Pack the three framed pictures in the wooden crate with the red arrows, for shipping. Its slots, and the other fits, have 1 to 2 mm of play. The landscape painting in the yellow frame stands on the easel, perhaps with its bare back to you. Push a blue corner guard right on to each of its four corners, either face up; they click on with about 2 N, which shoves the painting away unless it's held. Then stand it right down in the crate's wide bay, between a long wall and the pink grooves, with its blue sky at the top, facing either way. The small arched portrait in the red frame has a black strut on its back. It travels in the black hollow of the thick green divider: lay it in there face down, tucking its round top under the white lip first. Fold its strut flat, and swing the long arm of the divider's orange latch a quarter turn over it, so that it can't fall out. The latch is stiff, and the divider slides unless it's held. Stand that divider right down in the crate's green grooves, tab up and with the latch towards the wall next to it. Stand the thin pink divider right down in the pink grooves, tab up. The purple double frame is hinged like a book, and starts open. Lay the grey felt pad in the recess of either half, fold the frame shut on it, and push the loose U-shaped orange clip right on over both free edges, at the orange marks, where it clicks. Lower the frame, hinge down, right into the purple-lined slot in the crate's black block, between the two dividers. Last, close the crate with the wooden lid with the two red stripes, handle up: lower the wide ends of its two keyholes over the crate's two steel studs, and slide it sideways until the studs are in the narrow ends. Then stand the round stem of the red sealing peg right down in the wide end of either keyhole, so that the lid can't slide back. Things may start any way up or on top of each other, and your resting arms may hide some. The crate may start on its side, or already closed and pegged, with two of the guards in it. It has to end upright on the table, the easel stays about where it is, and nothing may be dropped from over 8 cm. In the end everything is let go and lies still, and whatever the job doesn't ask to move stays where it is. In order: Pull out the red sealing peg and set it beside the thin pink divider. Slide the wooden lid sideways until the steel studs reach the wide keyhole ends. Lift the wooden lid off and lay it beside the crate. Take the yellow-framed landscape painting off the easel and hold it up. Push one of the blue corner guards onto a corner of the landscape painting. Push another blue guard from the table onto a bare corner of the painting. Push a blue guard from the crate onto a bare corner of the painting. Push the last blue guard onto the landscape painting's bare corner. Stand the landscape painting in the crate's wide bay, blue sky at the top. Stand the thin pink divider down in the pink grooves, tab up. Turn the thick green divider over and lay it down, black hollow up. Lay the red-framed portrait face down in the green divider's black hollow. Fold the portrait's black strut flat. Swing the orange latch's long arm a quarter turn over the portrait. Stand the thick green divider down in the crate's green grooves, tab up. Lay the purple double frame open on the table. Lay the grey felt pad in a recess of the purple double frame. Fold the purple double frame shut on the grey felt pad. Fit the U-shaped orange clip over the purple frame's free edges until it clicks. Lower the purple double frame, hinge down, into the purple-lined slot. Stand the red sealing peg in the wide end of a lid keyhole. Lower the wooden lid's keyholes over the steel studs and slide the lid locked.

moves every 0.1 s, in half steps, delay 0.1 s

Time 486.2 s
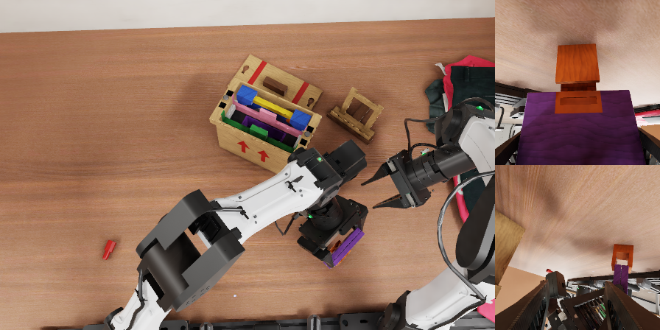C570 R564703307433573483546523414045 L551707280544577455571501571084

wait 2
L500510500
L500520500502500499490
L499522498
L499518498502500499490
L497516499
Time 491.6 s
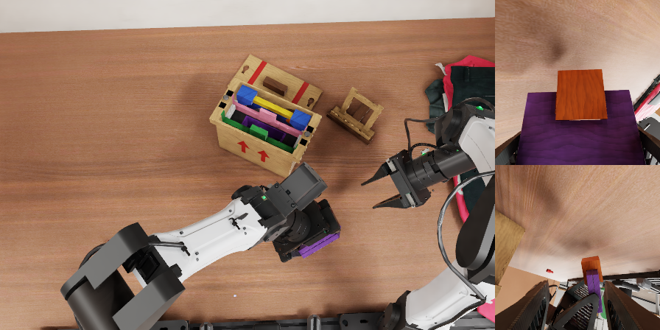C570 R564703307434573483546523414045 L540709286559581492576448538084

L477442526552518474490
L479442525554518475490
L478442523554518475490
R491498491500496500500 L478444523554518475490
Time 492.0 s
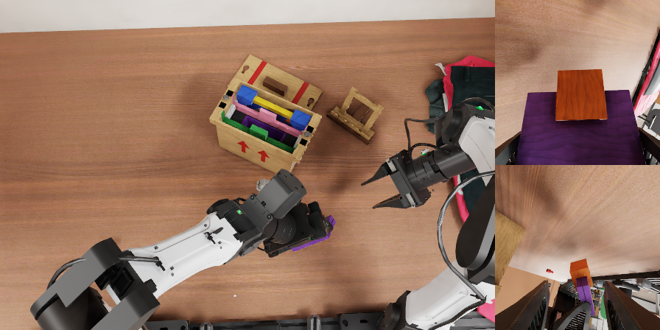C570 R564703307434573483546523414045 L536707288567574505573434517084

R484496481500494500500 L479444521554520473490
R476490476504490505500 L478446519553520476490
R468482473509486509500 L479446516553520476490
R456470472517478517500 L481442516554522473490
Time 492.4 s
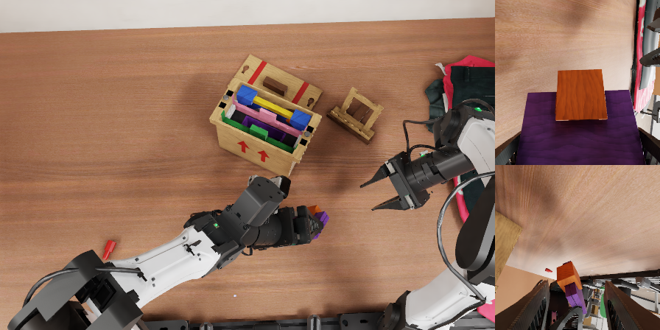C570 R564704306433572482547522415045 L532706291574565516566425495084

R448460469523472525500 L482444513554522473490
R442456465527468529500 L480456509549524477490
R438454467532466531500 L481468507546524481490
R438454467532464531500 L481464507548524480490
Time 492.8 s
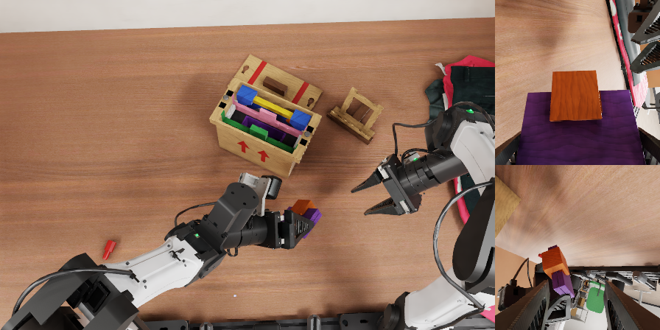C570 R557699302429568480554534423045 L528705293582553523558423472084

R438452467533464533500 L481464507550526479490
R439454469533466533500 L480468505548526480490
R442456470533468533500 L483468501546526481490
R455466474525476526500 L489470496535522486490
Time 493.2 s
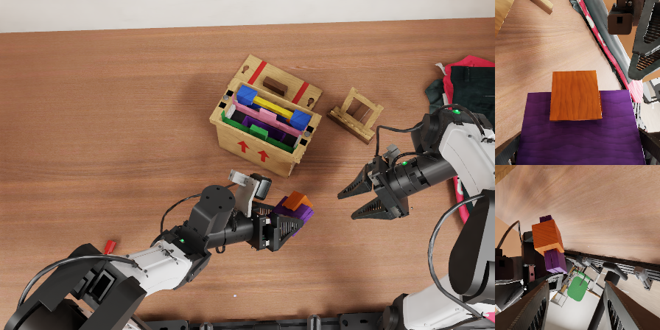C570 R549693299424560475561551439045 L524703296588539527547428450084

R459474477522480523500 L497472488527520487490
R460480476518482520500 L501468488524518489490
R460482476516484519500 L502470490519516489490
R464482479515486517500 L501468493519514489490
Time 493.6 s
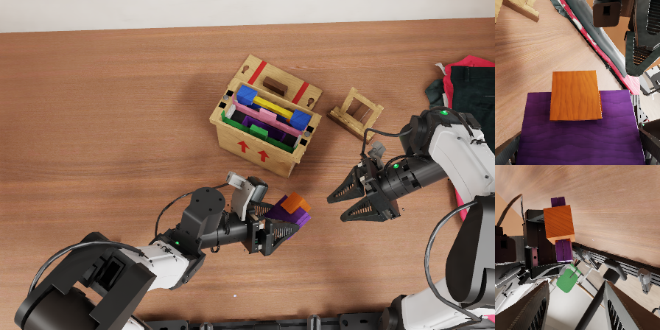C570 R544690296422556473561562451045 L524703295591533524540432439084

R469484481514488516500 L502470495517512490490
R477486484510492513500 L500470496514508491490
R478490490510496511500 L500470500512506492490
R477492493509498509500 L501470502509506491490
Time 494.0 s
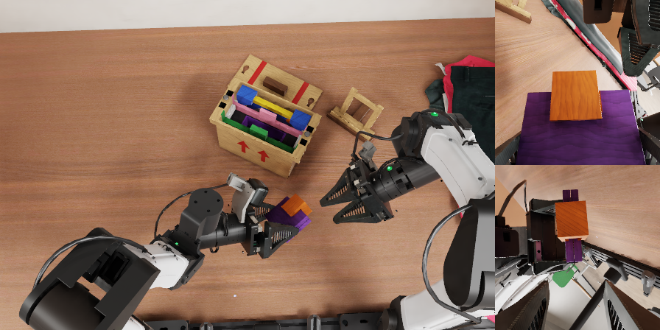C570 R541689295420553471560567456045 L524703294593531522537434435084

R474492497509498509500 L501468502509506491490
R476490496506498508500 L501468502509504491490
R481490493503500507500 L503470501510504493490
R487490491503500505500 L501474502508502494490
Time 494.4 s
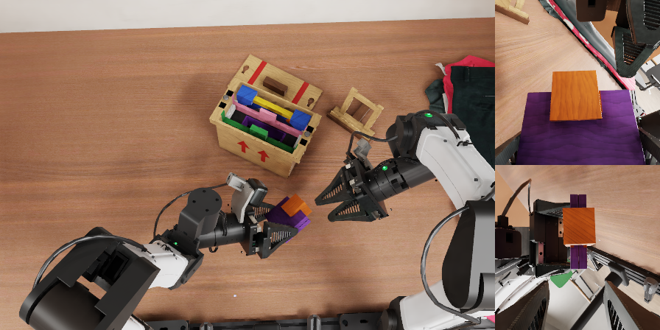C570 R538689296420553472559570460045 L524702294593529521535434434084

R490492492 L502480504506502495490
R490492489 L502488504
R490492489 L501494502
R492494493 L501494502
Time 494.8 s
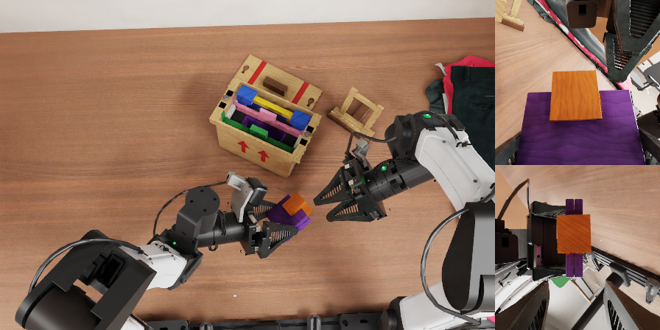C570 R538689296419552473559570460045 L524699294594527520533435432084

R494496496 L501496502
L501498502
hold
hold
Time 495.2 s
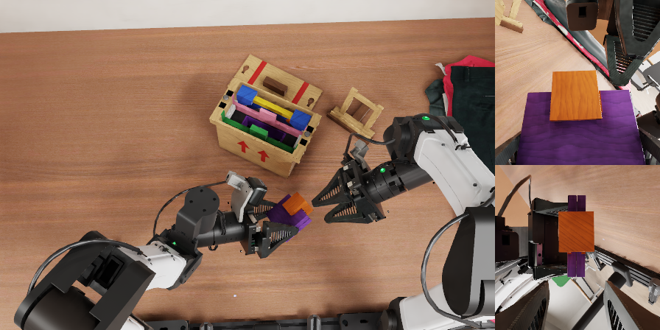C570 R537688295418551473558571460045 L524699294594526520533435431084

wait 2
R491504495
R482508491
R476510487
R477510489497500497500
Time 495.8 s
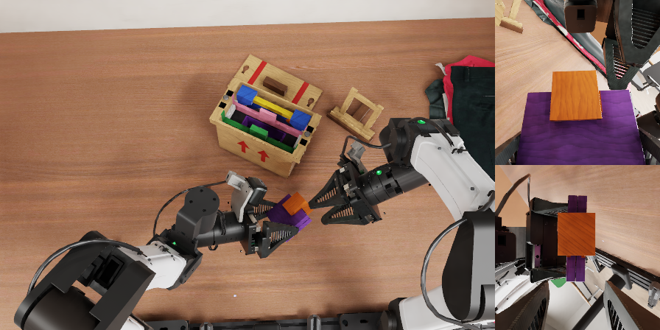C570 R535689294419552473558572462045 L524699294594526520533435431084

R480508490
R487504495495502498500
R489504496494502501500
R489506496
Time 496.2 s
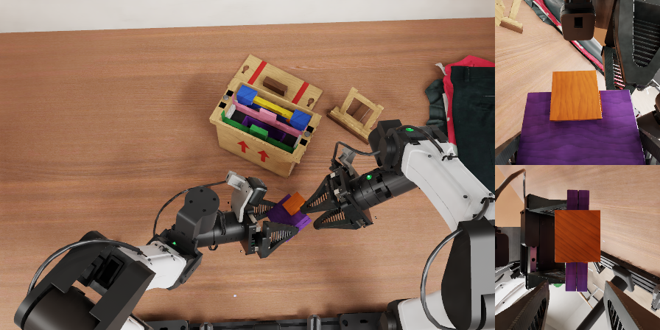C570 R532691293419552472559571462045 L524699294594526520533435431084

R487508495
R489506494
R491504495
R492504497
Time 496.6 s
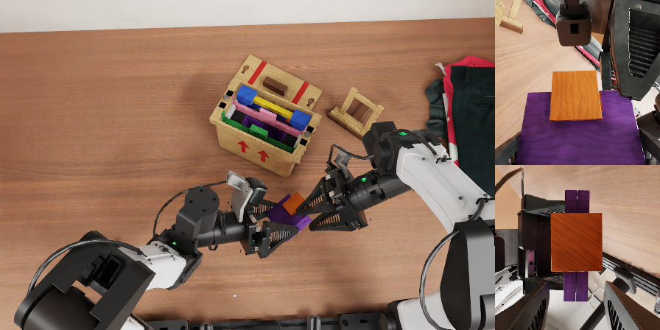C570 R530692292419552472559571462045 L524699294594526520533435431084

R495502498
hold
hold
hold
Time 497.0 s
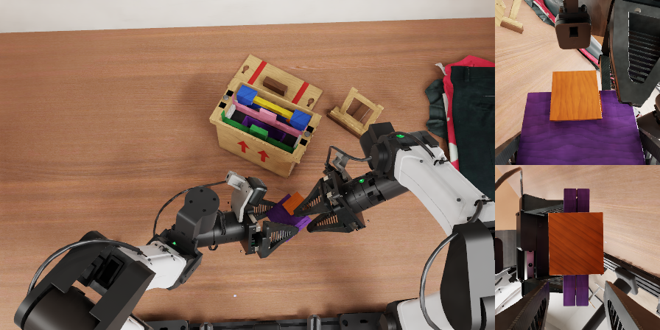C570 R529692292419551472559571461045 L524699294594526520533435431084

R500500500500502500460
R500500500500500500460
R500500500499500498480
R500500500499500498484
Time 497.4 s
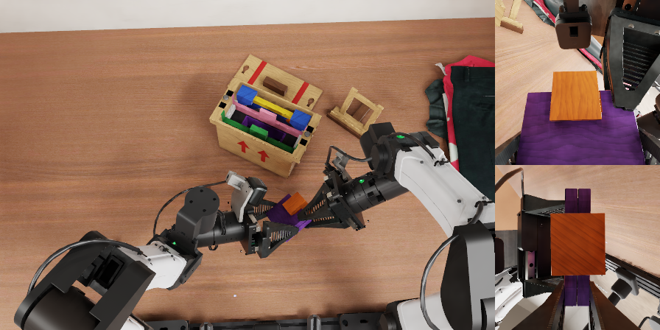C570 R529692292419551472558571461018 L524699294594526520533436431084

R501502502500500500484
R501502502500500500484
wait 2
L501492502502500499514
L501484502504500498508
L491482500505500497507
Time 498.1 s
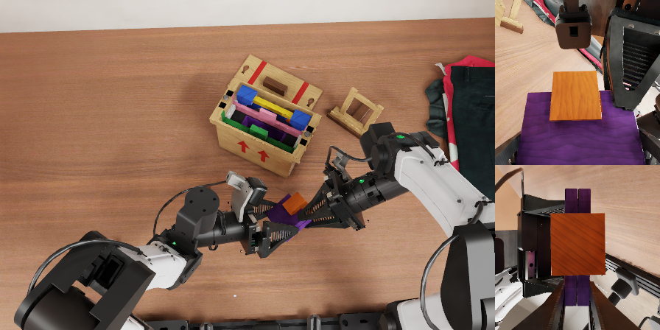C570 R529692292419551472558571461018 L524699294594526521533436431087

L480480496
R500496509504500498490 L467482491
R500490515508498498490 L458488482
R503482516514492496490 L452496474
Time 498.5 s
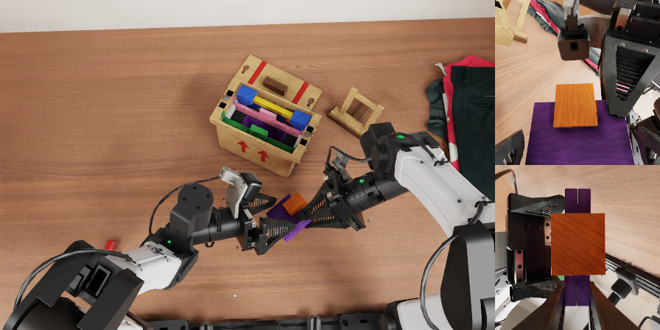C570 R529693292419552472559571461018 L520694296594524524534437430090

R505474520522486496490 L453500469499506503500
R506466522532478494490 L459496477497508508460
R506462523540472490490 L462488489498508514460
R506460528546468490490 L454490495497510521470
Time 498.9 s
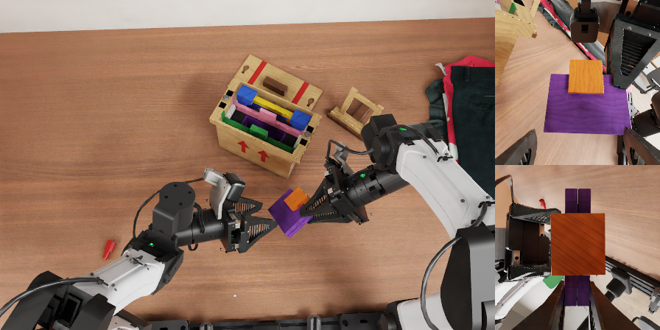C570 R530689294422556472563571469018 L513696295593530523538434435060

R505460531550466488490 L445482506499510527488
R505468535545466488490 L438486504501510530495
R506476537542466487490 L436488505504512531500
R505480540542466487490 L434492506503514534500
